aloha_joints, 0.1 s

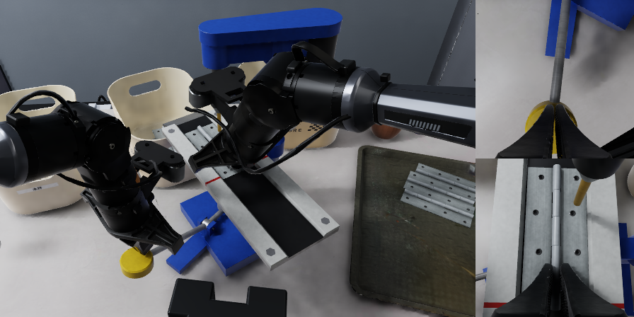R joints 52 97 -77 -12 44 22, 326 -15 191, 47 24 -85, 47 -88 1, 7. L joints -47 89 -60 0 60 -2, 228 120 122, 10 -8 -99, -60 -80 0, 0. Camera -116 6 597, 73 -5 -68, -7 -100 0
[-0.815, 1.552, -1.039, 0.003, 1.043, -0.030, 0.00, 0.905, 1.695, -1.352, -0.212, 0.776, 0.391, 0.07]

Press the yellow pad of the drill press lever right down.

[-0.815, 1.552, -1.039, 0.003, 1.043, -0.030, 0.00, 0.906, 1.694, -1.340, -0.217, 0.760, 0.397, 0.00]
